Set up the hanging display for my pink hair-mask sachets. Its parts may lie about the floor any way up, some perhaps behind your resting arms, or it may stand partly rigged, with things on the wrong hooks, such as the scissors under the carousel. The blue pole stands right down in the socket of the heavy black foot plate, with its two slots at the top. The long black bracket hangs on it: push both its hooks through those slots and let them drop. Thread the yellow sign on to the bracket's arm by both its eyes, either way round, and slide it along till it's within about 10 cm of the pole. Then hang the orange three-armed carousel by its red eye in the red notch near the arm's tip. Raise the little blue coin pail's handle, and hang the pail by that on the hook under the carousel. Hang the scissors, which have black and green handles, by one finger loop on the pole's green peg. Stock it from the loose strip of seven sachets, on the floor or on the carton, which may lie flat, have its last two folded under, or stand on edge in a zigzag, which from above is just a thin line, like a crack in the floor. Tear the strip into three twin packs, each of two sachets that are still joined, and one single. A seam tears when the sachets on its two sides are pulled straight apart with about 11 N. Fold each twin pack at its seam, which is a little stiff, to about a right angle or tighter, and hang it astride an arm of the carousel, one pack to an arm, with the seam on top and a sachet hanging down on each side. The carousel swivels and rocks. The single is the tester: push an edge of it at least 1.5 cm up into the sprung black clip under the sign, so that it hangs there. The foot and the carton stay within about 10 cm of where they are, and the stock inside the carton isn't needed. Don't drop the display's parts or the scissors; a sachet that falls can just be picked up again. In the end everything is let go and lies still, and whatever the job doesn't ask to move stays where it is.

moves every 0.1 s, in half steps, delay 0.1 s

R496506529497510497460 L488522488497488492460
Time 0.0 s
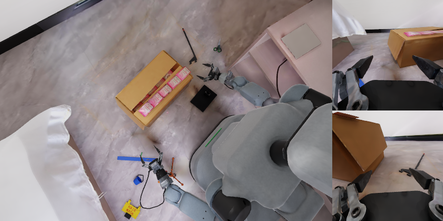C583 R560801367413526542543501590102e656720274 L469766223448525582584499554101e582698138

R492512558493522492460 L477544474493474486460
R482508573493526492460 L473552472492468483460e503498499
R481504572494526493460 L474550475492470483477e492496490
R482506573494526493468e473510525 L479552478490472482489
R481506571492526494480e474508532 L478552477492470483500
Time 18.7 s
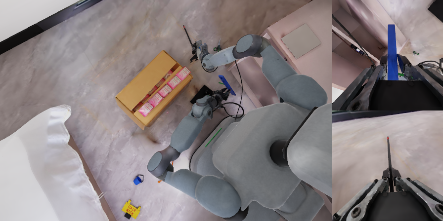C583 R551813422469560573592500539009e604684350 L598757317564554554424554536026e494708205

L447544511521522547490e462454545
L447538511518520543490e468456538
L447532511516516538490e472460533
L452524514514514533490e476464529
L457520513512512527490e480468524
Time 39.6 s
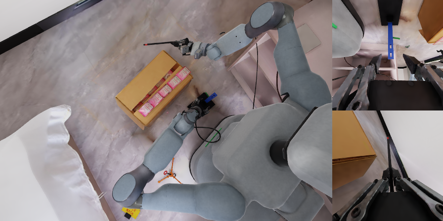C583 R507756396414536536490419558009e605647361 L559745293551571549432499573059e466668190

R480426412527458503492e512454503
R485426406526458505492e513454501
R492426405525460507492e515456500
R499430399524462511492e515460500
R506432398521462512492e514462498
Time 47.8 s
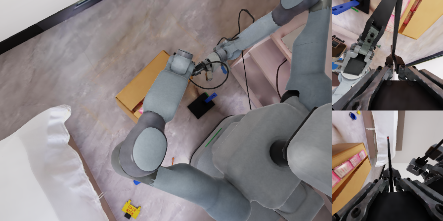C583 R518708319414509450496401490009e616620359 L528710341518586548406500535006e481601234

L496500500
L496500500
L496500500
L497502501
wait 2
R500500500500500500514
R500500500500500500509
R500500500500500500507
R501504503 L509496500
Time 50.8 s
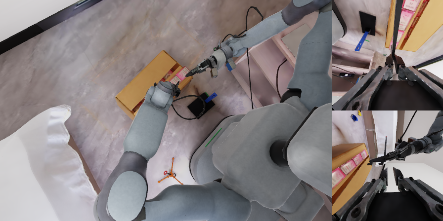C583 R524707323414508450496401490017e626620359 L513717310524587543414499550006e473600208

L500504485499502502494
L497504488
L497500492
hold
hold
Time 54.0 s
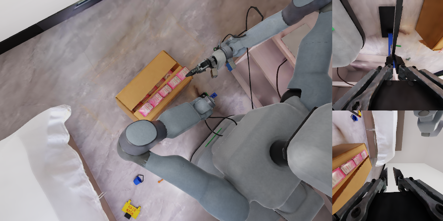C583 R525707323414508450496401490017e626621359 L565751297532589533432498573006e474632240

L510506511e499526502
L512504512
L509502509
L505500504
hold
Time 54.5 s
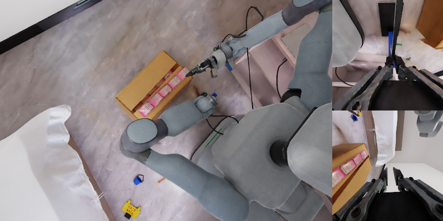C583 R525707323414508450496401490017e626621359 L567752299532589533431497573006e475636241

hold
hold
L503502508
L508504512
L506502507
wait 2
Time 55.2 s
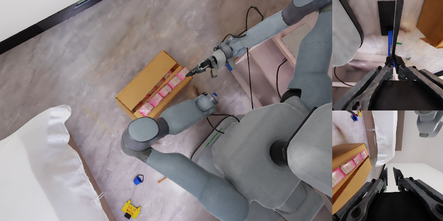C583 R525707323414508450496401490017e626621359 L568753300532589533431497573006e476637243

hold
L503500503
L506500505
L509500509
L509500509
L510500511
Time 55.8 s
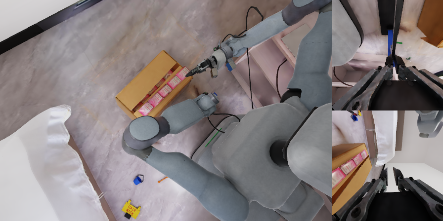C583 R525707323414508450496401490017e626621359 L569753301532589533431498573006e476637243

L510500511
L511500509e503516503
L507500508e501516503
L506500505
L500500504
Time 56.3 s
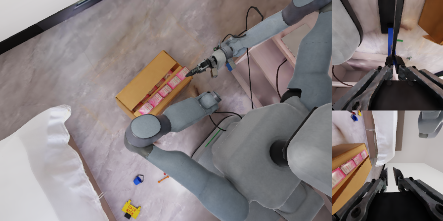C583 R525707323414508450496401490017e626621359 L572753303532589533431498573006e477639245

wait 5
L502500501
L504502502
L502506501
L500508500
L498512499
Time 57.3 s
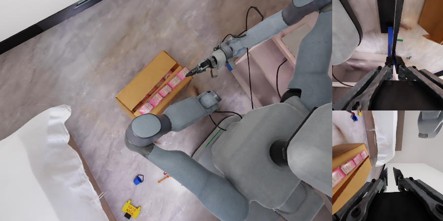C583 R525707323414508450496401490017e626621359 L572753304532589533431497573006e477640246

L499514497
L499512497
L497510497
L498506499
L499504497
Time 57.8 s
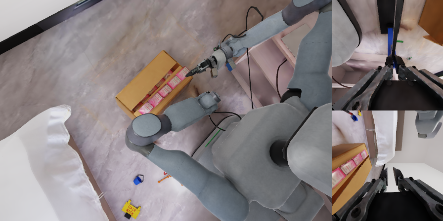C583 R525707323414508450496401490017e626620359 L572755304532589533431497573006e478642246

L497504497
L497504497
L499504497
L499504497
L497504497
L497504497
L499504497
L499504497
L497504497
L497504497
L499504497
R499522522502500490523 L499504497500502500540
R498544543505502478523 L497504497500502500540
R496550557509504475517 L498500499500500500540
R497528536506502487505 L499498502500500500528
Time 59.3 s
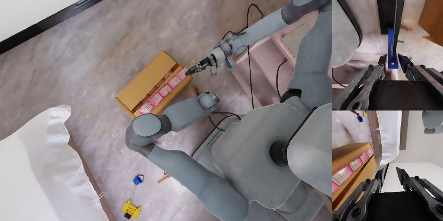C583 R525713328415518451486402489037e625619359 L572756303532589533432497573038e477641245

R499528537507502485500 L493474497500500500515
R501542547509502480500e498492499 L483450488500500500507
R501548557510504478500e496494498 L482436486e479456464
R498526539506504487500 L492460488
R501526538508504488500 L472482483497492497500
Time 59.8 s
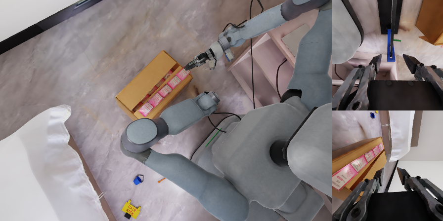C583 R525723338417533455471406484040e623617358 L568749302531589533431498573058e475636241

R505538548508504482500 L449494473490482493500
R504546559510506478500 L434494471487478494500e474466445
R501528538508504486500e503498499 L461496480493488497500e490464474
R505526537508504486500e509500500 L458496481495488498500
R508534550509508484500 L447496472489482495500
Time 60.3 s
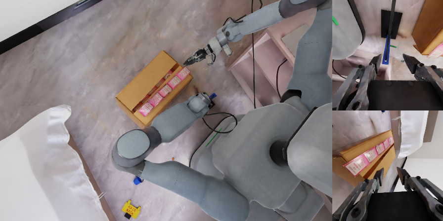C583 R526732349422549461456413479040e620616358 L558746296531590531422505563058e470630231

R508540561513508482500 L432494470489478495500
R506526536508504488500 L458496481495486498500e495464472
R511528534508506488500 L459496479493486497500e499460478
R520542544508510482500e502502501 L447494472489484495500
R522548554512510479500e499504502 L430496471489478495500
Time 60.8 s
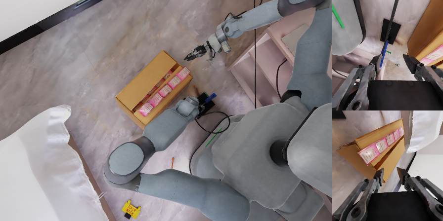C583 R528739359426560469445420476040e618615358 L547745291530591529415512551058e467625222

R509524533507506490500 L456498485493486497500
R512526532507508490500 L457496483492486499500e503468479
R521538542509512484500 L444494477490480498500e504460471
R531548549513512480500 L426496474489476500500
R518528528508506488500e505508502 L455498484494486499500
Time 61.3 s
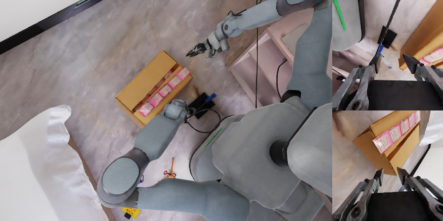C583 R534750372435574482430432476040e617616358 L532744285529592525408520533058e466618211

R521528527507506490500e512510503 L457496483492486499500
R528538539510512487500 L445496475490482498500e507468475
R535546544513514482500 L426496474490478498500e510460472
R522530523508508488500 L451498482494486499500
R522528523507508490500e501510503 L453498483491484500500
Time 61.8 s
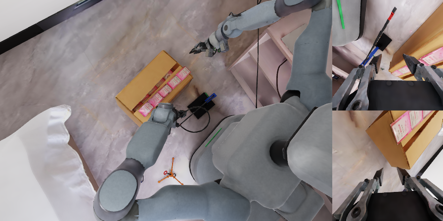C583 R541758380443582494421443477040e617618359 L520743279528593522405524518058e466613204

R535540535509512484500e503516503 L445498475489480500500
R542546543512514483500 L428498474489478500500e510468483
R523528526507508490500 L455498482494486499500e514464504
R527528523507508490500 L451500482493486501500
R535536533510512487500 L444502473489480500500
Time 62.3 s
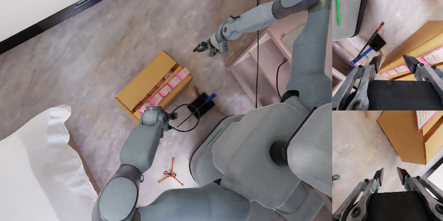C583 R548767387452588504413454480040e616621359 L508743274525595519403525502058e468608200

R545546536512514483500 L430502471488476501500
R530532522507508490500 L454500481493486501500e515470511
R530528522507508490500 L454502481493486501500e518466519
R540534533510512487500 L442504472490480502500
R547542537512514483500 L430508466488476501500
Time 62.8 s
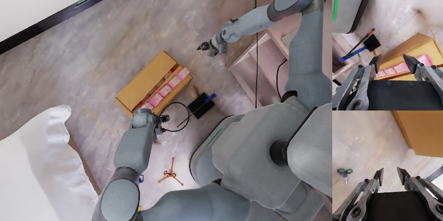C583 R558776396464592517407466487040e613625360 L495743268523596514405526483058e470602200

R530528522507510490500 L454504480493486501500e511480514
R528528521507508490500e495522502 L456506480493484501500e515476524
R540534533510512487500 L447508472490480502500
R550542536511516485500 L433512463489478504500
R531528523507510490500 L453506477494486504500e510486518
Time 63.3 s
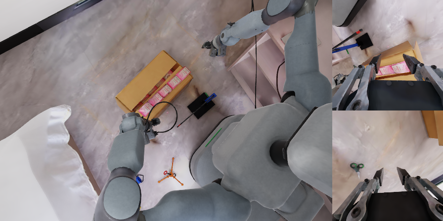C583 R569784404478593528403478495040e610631361 L483746261521597510409523464058e472600201

R528526521509508491500 L456510476492484503500e512484527
R540532533512512488500 L449514468490480502500
R551542534511514485500 L437518461489478504500
R531528523507508490500 L459514475494484504500e505496522
R531526523509508491500 L463516475494484504500e507496529
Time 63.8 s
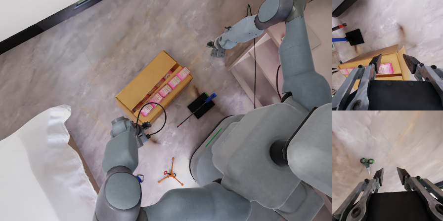C583 R580792411491592537401488504040e606638361 L471749254517598506416518448058e473599204

R541532531513512491500 L456522465492480503500
R551542532513514486500 L445528458489476504500
R533528519509508491500 L464518473492486503500
R530526520510508493500 L466520474494486504500
R544530529513512491500 L460528467494480504500
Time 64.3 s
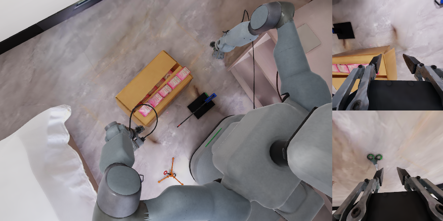C583 R590799417503589546401496513040e603648360 L461754247514599502425512435058e472601207

R555538529515514487500 L452536456493476506500
R533526519510508492500 L467522472496484505500
R534522522511506494500 L471522472496484505500
R545524531516510494500 L466530467496480505500
R558530533519512491500 L460538453493476506500
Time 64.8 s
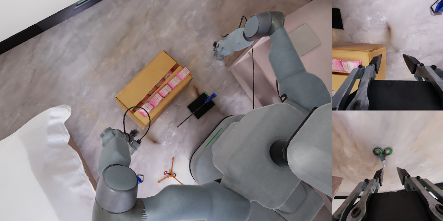C583 R601805424514582555403502523040e602658359 L453760240510600500437506423058e470605207

R535520520513508495500 L472526470496484505500
R510510507 L473528468496484505500
R497500503 L468536459495476506500e483532468
R496500500 L468540450495476506500e482536461
R496500500e486500498 L474540455498476505500
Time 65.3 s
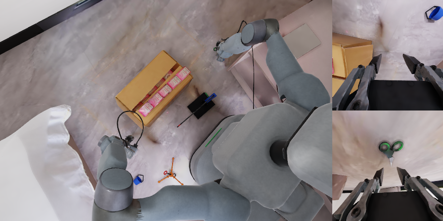C583 R607809428519577560404503527040e602665357 L445769230505600497453499412058e467612203

R496500500e484500497 L472540455499474508500
R493500501 L475540449497476507500
R495498502 L482540443496476509500e490534454
L482540443498474510500e490536445
L490538449499474506500
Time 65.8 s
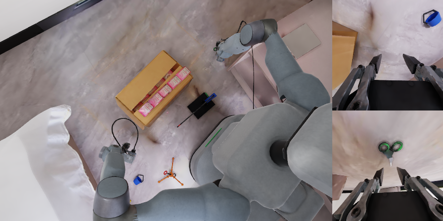C583 R607809428519577560404503527040e601665357 L438777219499600495471495404058e464619196

L491534448497476507500
L489534442498476510500
L492534439498476510500e498530455
L497534433496476509500e500530452
L497532437497476507500
